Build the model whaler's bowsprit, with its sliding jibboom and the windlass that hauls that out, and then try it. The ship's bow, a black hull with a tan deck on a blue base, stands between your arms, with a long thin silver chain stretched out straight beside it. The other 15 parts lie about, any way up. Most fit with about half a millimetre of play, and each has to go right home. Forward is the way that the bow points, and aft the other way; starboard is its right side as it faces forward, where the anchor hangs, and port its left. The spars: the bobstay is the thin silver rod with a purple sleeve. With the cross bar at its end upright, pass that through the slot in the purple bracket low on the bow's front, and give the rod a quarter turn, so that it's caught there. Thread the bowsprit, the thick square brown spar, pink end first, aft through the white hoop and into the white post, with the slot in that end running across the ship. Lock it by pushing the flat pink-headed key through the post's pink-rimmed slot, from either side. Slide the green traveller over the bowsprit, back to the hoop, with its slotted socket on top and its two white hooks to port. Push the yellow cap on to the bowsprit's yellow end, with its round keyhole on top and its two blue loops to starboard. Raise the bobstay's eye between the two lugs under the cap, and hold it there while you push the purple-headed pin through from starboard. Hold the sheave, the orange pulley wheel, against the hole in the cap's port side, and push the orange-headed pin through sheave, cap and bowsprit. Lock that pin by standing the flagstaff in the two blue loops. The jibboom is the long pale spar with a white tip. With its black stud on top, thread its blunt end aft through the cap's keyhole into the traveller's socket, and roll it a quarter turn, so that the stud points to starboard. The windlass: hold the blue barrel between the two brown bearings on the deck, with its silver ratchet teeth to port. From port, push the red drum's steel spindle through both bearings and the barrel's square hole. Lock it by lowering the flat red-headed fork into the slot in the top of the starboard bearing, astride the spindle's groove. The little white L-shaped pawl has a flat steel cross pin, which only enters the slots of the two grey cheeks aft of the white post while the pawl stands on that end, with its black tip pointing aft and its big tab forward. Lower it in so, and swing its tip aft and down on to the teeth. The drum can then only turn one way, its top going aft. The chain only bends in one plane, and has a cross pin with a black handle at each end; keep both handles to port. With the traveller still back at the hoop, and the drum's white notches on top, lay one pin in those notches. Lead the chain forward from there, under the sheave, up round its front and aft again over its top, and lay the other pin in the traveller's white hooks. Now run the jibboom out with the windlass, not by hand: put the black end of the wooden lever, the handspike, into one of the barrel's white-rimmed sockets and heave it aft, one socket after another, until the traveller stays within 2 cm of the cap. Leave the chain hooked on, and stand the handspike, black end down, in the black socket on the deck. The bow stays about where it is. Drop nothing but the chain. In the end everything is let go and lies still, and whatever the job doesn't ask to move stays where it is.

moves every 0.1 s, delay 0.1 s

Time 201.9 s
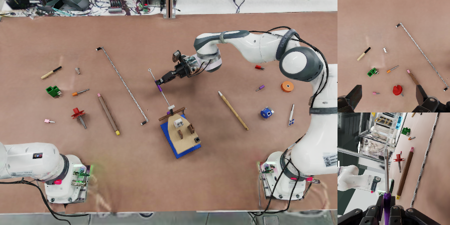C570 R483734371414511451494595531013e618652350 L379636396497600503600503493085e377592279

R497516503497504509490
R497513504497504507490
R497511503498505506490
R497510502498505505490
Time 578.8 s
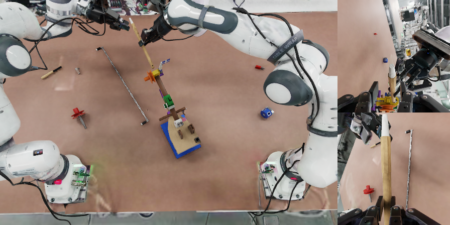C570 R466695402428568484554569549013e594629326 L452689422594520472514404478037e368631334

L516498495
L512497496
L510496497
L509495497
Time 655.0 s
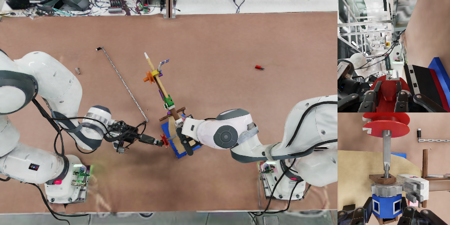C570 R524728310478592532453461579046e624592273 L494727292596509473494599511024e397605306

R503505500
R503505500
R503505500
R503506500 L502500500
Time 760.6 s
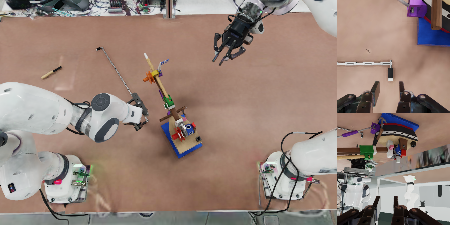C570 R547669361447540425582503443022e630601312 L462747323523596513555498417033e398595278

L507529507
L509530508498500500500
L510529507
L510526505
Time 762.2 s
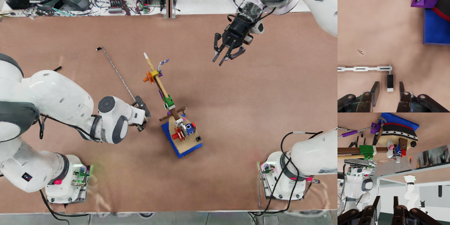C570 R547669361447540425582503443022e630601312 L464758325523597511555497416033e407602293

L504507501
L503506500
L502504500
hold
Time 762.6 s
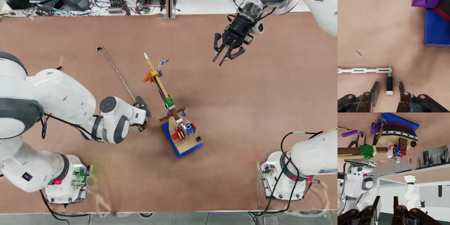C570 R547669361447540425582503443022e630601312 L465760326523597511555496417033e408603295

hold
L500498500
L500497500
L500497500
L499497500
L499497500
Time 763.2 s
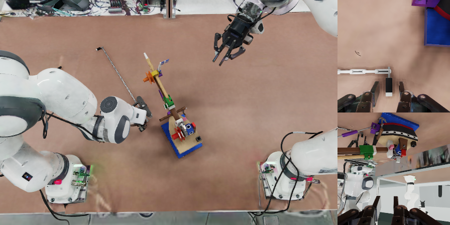C570 R547669361447540425582503443022e630601312 L466761326523597511555496417033e408604296

L499497500
L499498500
L498498500
L498498500500499500468
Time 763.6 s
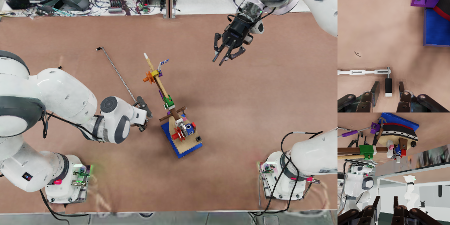C570 R547669361447540425582503443022e630601312 L466761326524597511554496416033e408604296

L498498500500499500468
L498498500500499500470
L498498500500499500485
L498498500500499500490
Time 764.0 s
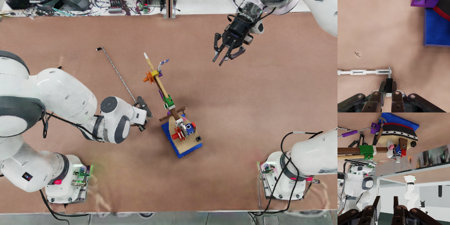C570 R547669361447540425582503443022e630601312 L466761326524597511554496416011e408604296

L498498500500499500490
L498498499500499500490
L498499499
hold
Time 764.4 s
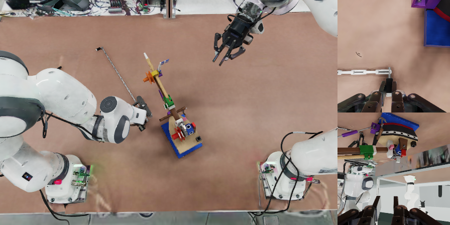C570 R547669361447540425582503443022e630601312 L466760326524597511555496416011e408604295

hold
hold
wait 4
L503489500500501500490
L504478501501502501490
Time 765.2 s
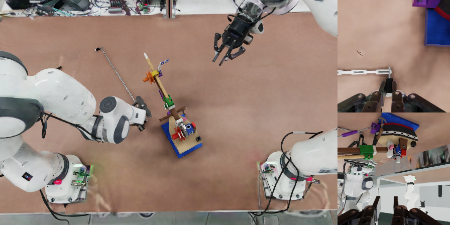C570 R547669361447540425582503443022e630601312 L465760326523597511555496417011e408603294

L509467501501503501490
L515457500502504501490
L521454497502504500490
L523456495502504500490
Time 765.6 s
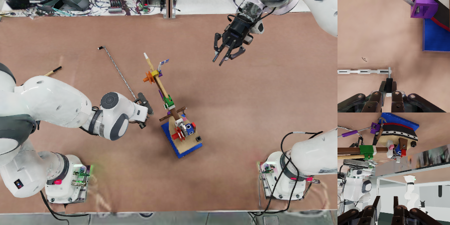C570 R547669361447540425582503443022e630601312 L468753328522597512553498415011e406599284

L522461497502503500490
L522464500502503500490
L523466503
L526465505
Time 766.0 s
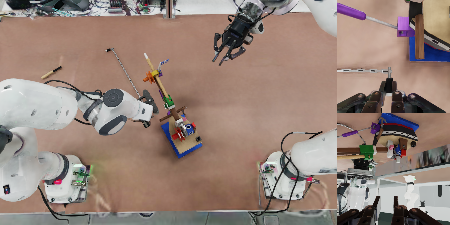C570 R547669361447540425582503443022e630601312 L474741326522597513551500414011e398595277

L530464506
L533463506
L534464502
L535466498
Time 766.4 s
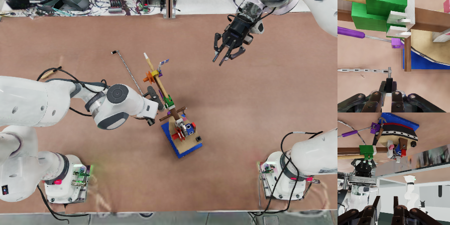C570 R547669361447540425582503443022e630601312 L480732326522597513551500414011e392593275

L536470490
L536474484
L536476479
L535477476
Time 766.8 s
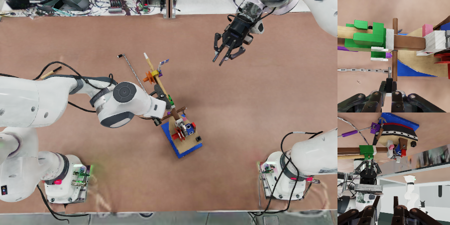C570 R547669361447540425582503443022e630601312 L490723322522597513551500414011e390592274

L531473477
L528469479
L525467481
L523468481
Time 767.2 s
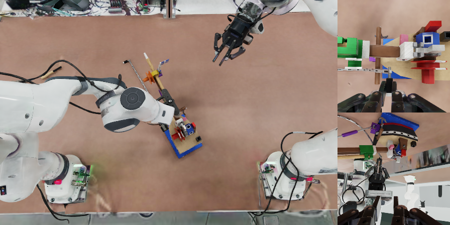C570 R547669361447540425582503443022e630601312 L496717315522597513551500414011e389592272

L519475485
L516483488
L514489491
L513492492
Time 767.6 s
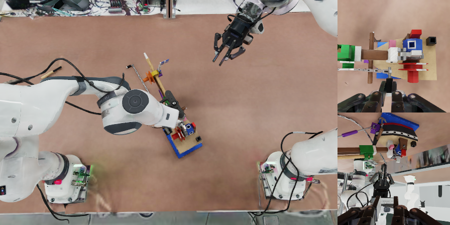C570 R547669361447540425582503443022e630601312 L499711311523596513551500414011e386592271

L512494494
L512494496
L511494498
L510495499
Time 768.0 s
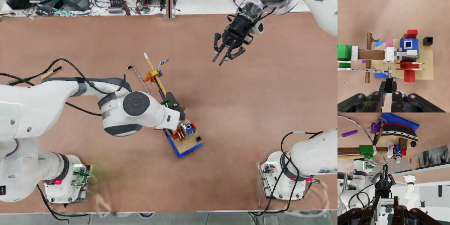C570 R547669361447540425582503443022e630601312 L500711309522597513551500414011e386591271

L510495500
L510495500
L510496500
L508498501
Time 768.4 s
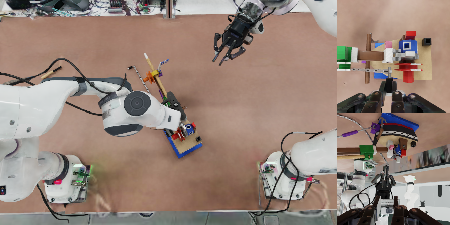C570 R547669361447540425582503443022e630601312 L501709308523596513550500414011e386591271

L505501502
L503504503
L502505503
L501505502
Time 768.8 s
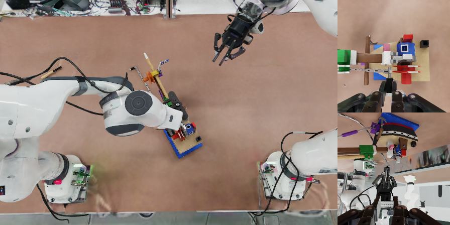C570 R547669361447540425582503443022e630601312 L502708309523596513550500414011e387592271

L502504501
L502503501
L501501500
hold
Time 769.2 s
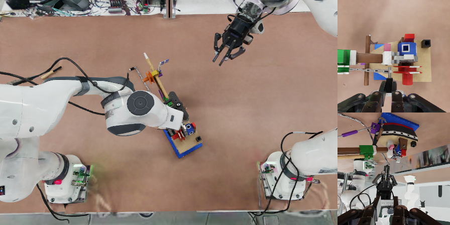C570 R547669361447540425582503443022e630601312 L502710309522597513550501414011e388592271

hold
hold
hold
hold
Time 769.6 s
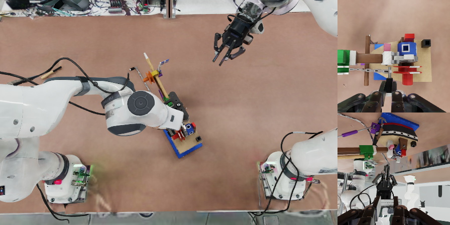C570 R547669361447540425582503443022e630601312 L502710309522597513550501413011e388592271

hold
hold
hold
hold
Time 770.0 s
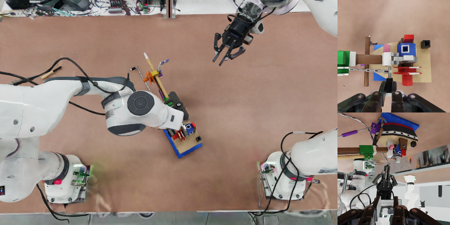C570 R547669361447540425582503443022e630601312 L503709309522597514550501413011e388592271

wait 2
L503495492
L507490484500500501490
L512488476
L515487469
L515492466
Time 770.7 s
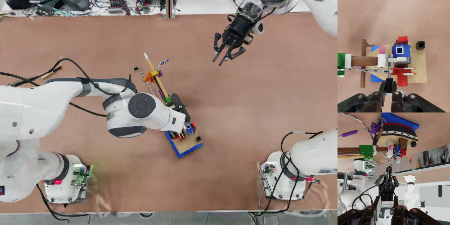C570 R547669361447540425582503443022e630601312 L506707305523596513548500412011e388592270

L515497466500497502490
L510509476500497503490
L507518486500497503490
L504522494501497503490
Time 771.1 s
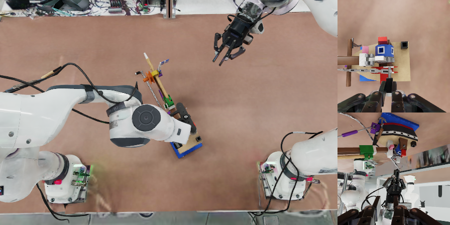C570 R547669361447540425582503443022e630601312 L509706296524596512548499412011e389592269

L504523499501497502490
L504521500501497502490
L504518500501497501490
L503516500
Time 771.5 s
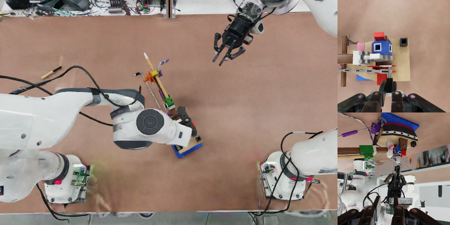C570 R547669361447540425582503443022e630601312 L510712295522597512548500412010e393593269

L502512500
L501512500
L501512500
L500514500
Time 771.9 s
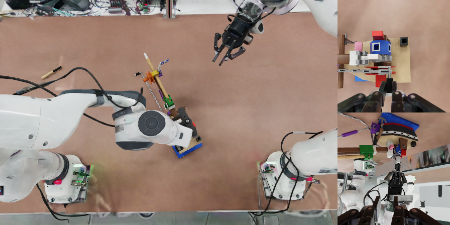C570 R547669361447540425582503443022e630601312 L510714295522597512548500412010e395593269

L500512500
L500510501
L500507501
L500505501
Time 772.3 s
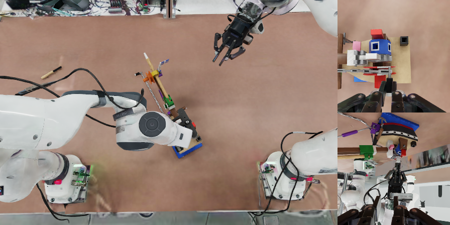C570 R547669361447540425582503443022e630601312 L510716295522597512548500412010e396593270

L500505501
L500505501
L500505500
L500504500
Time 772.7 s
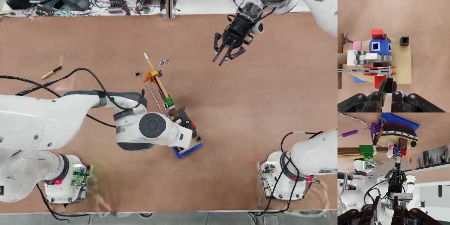C570 R547669361447540425582503443022e630601312 L510717295522597513549501413010e397593270

L500503501
L499501501
hold
hold
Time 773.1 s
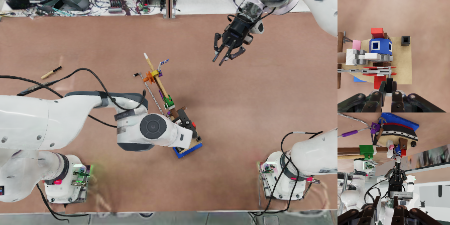C570 R547669361447540425582503443022e630601312 L510718296521597513550501414011e398594270

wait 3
L499501500501501502490
L499504501502502503490
L498506503501502503490
L498508505
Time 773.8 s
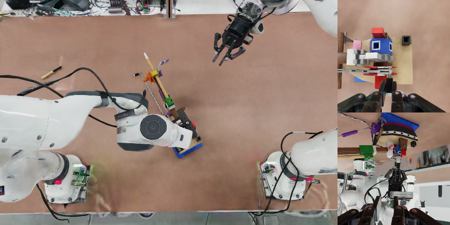C570 R547669361447540425582503443022e630601312 L510718296521597514550502413011e398594270

L497507507
L496506509
L497504508
L496503508
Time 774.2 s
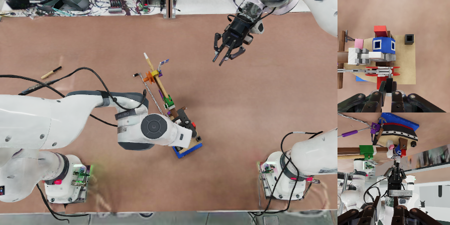C570 R547669361447540425582503443022e630601312 L509719297520597514550503414011e398594270

L495504509
L496504507
L496504506
L496504505
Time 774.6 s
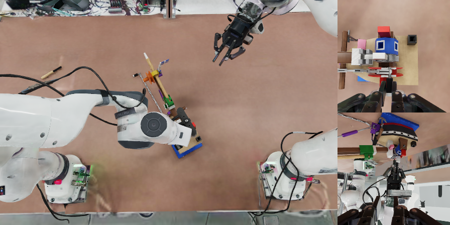C570 R547669361447540425582503443022e630601312 L509720298520597515551503414011e398594270

L496504505
L496504505
L496504505
L496504505
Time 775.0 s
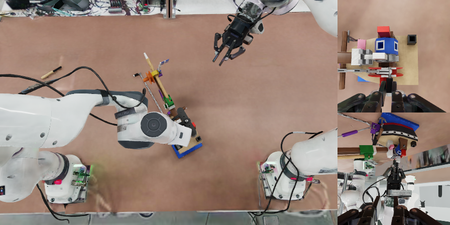C570 R547669361447540425582503443022e630601312 L509720298520597515550503413011e398594270

L496504505
L496504505
L496504505
L496504505
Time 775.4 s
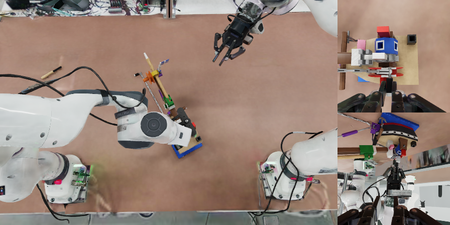C570 R547669361447540425582503443022e630601312 L509720298520597515549503413011e398594270

L496504505
L497504505
L497503504
L497503504
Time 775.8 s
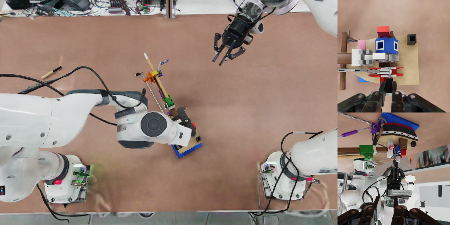C570 R547669361447540425582503443022e630601312 L508720299519597515549503413011e398594270

L497503504
L497503504
L497503504
L497503504
L497503504
L497503504
L497503504
L497503503
L497503503
L497503503
L498503503
L498503503
L498503503
L498503503
L498503503
L498503503
L498503503
L498503503
L497502504
L496502505501501499490
L496502505
L496502505
L496502505
L496502505
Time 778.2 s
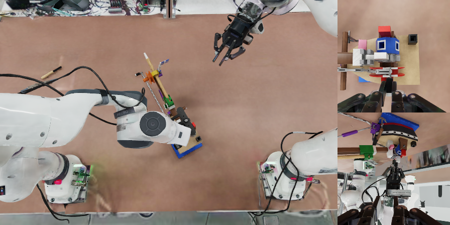C570 R547669361447540425582503443022e630601312 L508720299520597515549503413011e398594270

L496502505
L499500503
hold
hold
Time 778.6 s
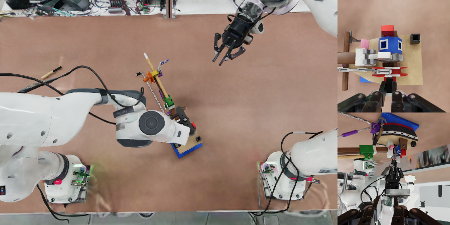C570 R547669361447540425582503443022e630601312 L508720300520597515548504413011e398594271

hold
hold
L499499499500500500516
L499499499500500500516
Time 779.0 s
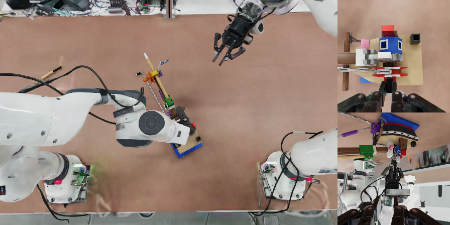C570 R547669361447540425582503443022e630601312 L508720300520597515548504413011e398594271

L499499499500500500516
L500498499500500500507
L503497497
L504496496
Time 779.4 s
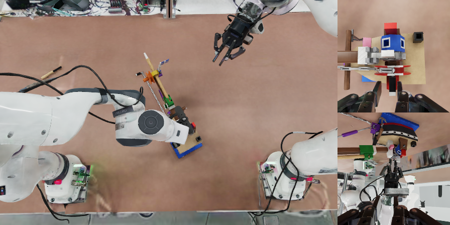C570 R547669361447540425582503443022e630601312 L507721301520597515548504413027e398594271

L503496496
L503496497
L503496498
L502497499
L500498500
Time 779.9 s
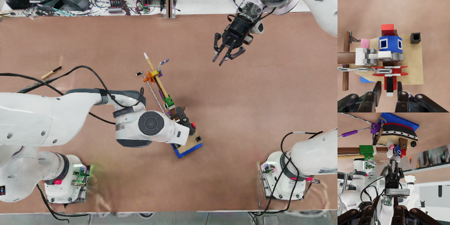C570 R547669361447540425582503443022e630601312 L507721300520597515548504412027e398594271

hold
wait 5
L497490498
L495480497
L493468496
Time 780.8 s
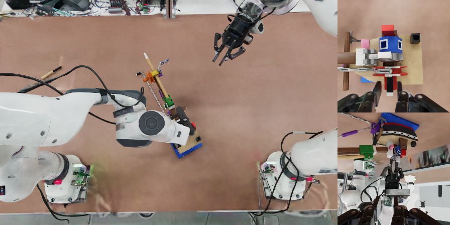C570 R547669361447540425582503443022e630601312 L507720300520597515548504412027e397594270

L492459495
L489445496
L488435498500501498500
L485431508499501497506
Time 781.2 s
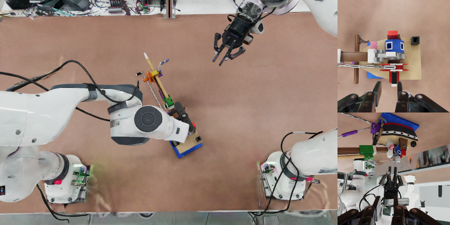C570 R547669361447540425582503443022e630601312 L505708301519597516549505413027e389592269

L483431518499502497506
L477442533499503497506
L474452546499503497500
L474468548499502497500
